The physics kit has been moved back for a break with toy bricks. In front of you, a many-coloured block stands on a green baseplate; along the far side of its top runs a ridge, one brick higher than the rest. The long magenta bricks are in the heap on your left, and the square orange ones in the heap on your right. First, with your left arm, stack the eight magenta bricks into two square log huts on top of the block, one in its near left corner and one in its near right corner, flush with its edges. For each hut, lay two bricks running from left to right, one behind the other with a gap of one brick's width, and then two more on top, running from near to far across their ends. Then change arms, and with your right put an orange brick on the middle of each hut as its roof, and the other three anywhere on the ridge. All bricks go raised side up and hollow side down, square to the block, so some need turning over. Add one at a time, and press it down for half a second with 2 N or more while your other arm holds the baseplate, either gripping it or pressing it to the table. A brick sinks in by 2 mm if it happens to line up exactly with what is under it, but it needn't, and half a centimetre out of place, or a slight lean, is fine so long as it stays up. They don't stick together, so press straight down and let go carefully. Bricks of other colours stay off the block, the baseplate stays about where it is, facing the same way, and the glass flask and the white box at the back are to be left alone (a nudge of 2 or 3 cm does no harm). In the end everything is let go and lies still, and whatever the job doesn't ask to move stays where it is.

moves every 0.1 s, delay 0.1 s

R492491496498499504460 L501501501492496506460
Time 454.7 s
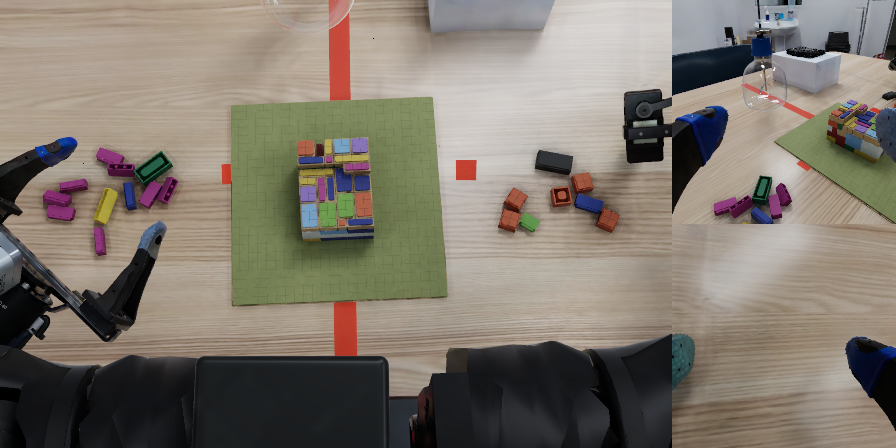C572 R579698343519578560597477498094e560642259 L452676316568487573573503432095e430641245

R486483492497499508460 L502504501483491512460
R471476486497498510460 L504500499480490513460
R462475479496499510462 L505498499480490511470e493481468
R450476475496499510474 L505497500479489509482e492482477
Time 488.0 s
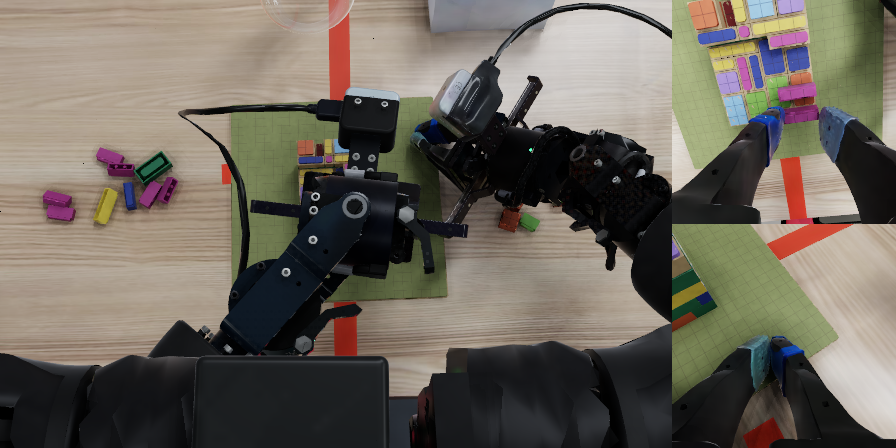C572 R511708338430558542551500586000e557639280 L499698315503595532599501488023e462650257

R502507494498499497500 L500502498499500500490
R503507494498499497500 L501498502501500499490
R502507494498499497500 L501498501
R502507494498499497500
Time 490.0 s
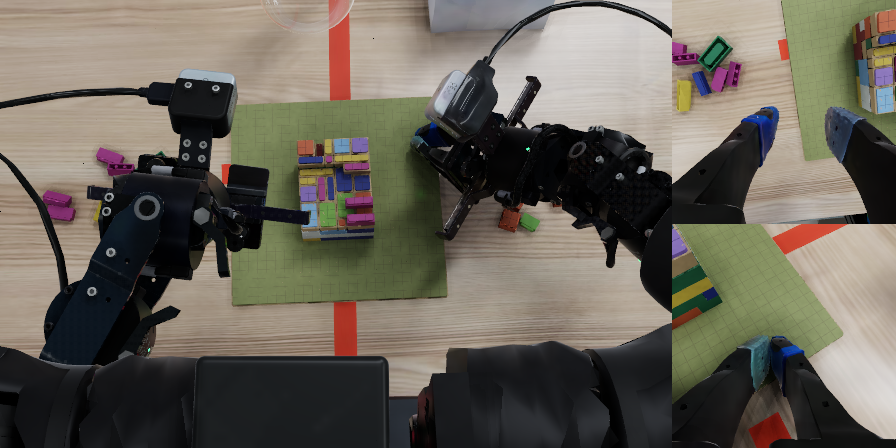C572 R511709337432561540550500586000e559637280 L467691318506591541599499487031e442647248

L446514504503499501500
L446515503503498501500
L445515503503498501500
L444514503503499501500
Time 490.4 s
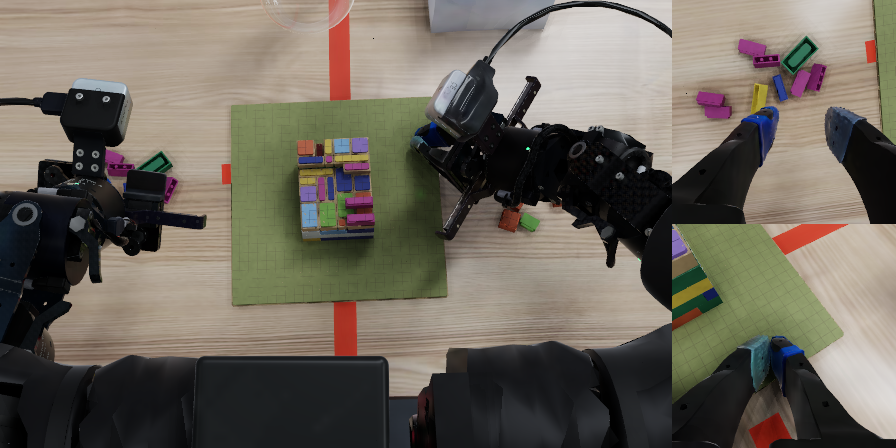C572 R511709337431561540550500586000e559637281 L447696320506588547599500487031e433642244

L452512502503499501500
L462510500503498501500
L481511498
L491512498
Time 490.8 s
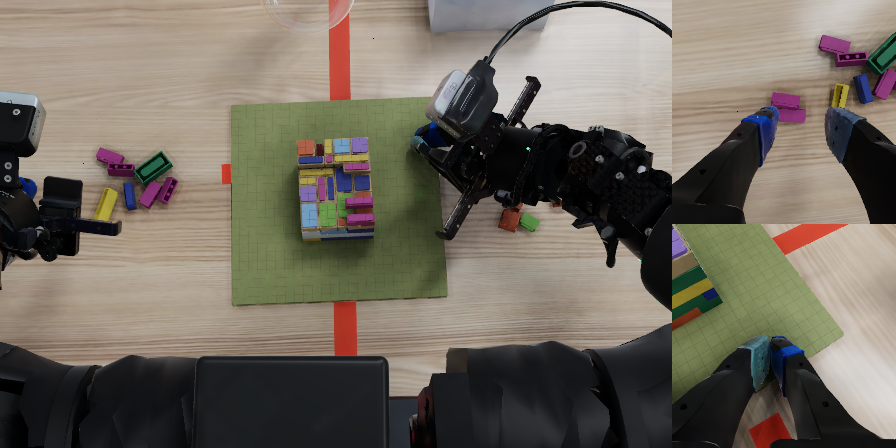C572 R511709337431561540550500586000e559637281 L431700321505586551599501488031e428639243

L499508499
L501504499
L502501499
hold
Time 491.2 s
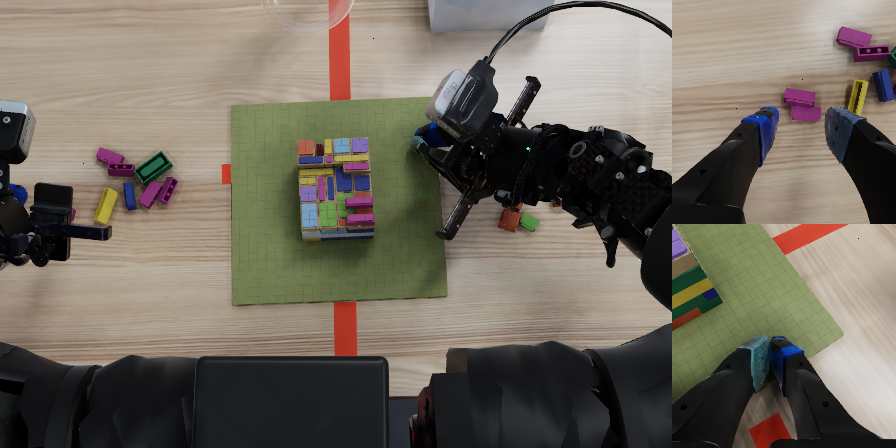C572 R511709337431561540550500586000e559637281 L429702320504586551599501489031e428639243

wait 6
L501507508
L502514515499500500500
L502514512
L500512504
L499510499
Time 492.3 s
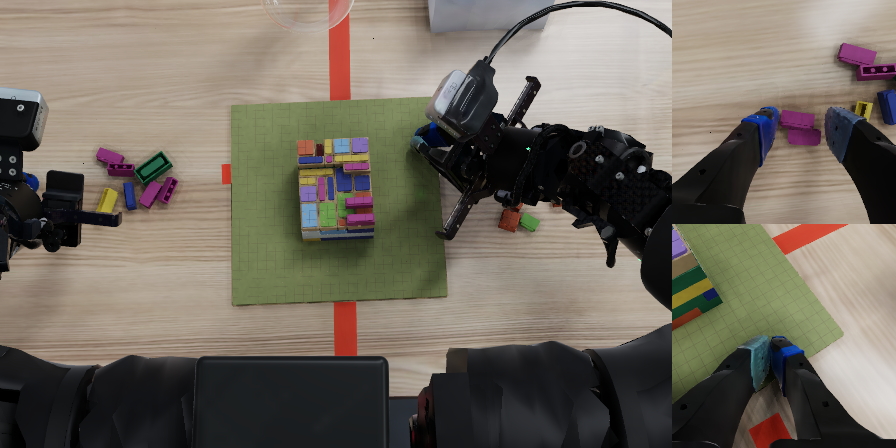C572 R511709337431561540550500586000e559637281 L430706324505586551599501489031e430641248

L500508500
L499504502
L499503501
L499501501500500500485
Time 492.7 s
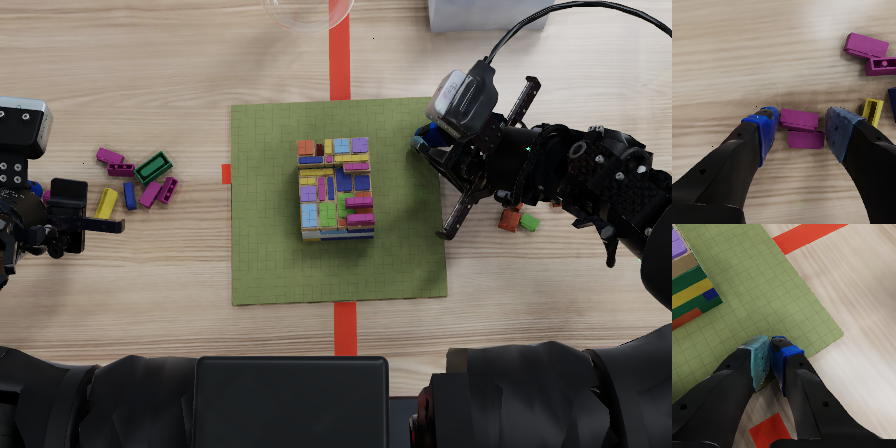C572 R511709337431561540550500586000e559637281 L430709324504587550599501489031e430642249

L500500501500500500485
L500500501500500500491
L500500501500500500493
L500500501500500500493
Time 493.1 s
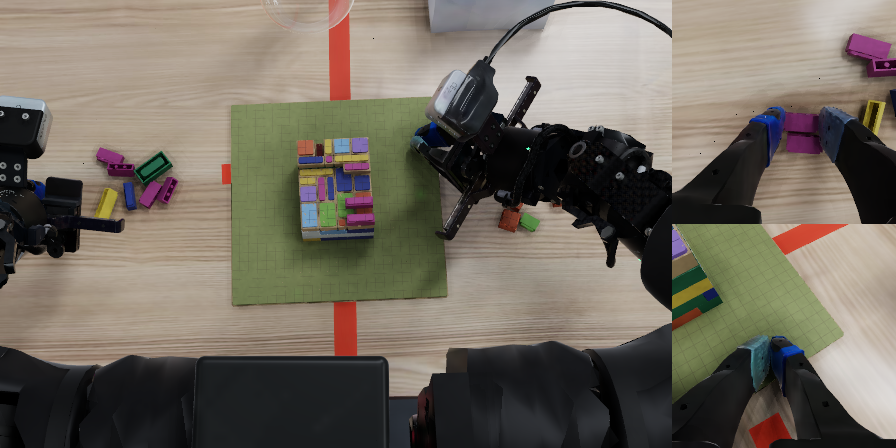C572 R511709337431561540550500586000e559637281 L430709324504586550599501489023e430642249

L500500500500500500493
L500495500
L500490500
L500489501491505503490
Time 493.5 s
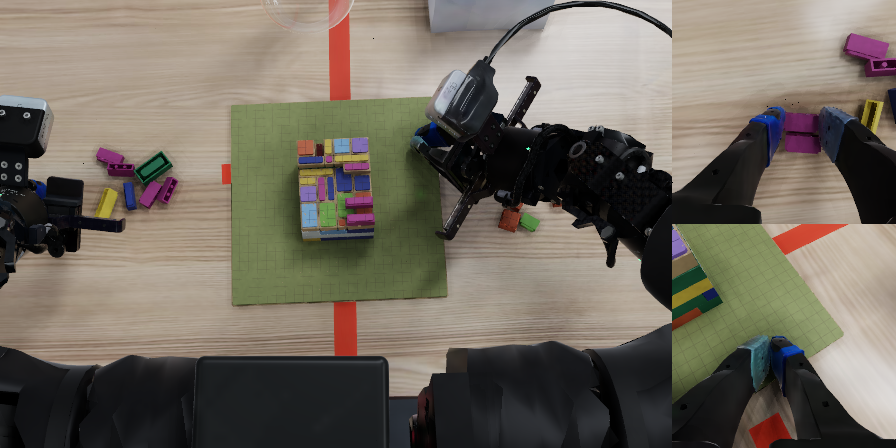C572 R511709337431561540550500586000e559637281 L430709324505587549599501488023e430642250

L497490501482509506490
L500491508480513509490
L500495509479513510504
L500500507479512512500
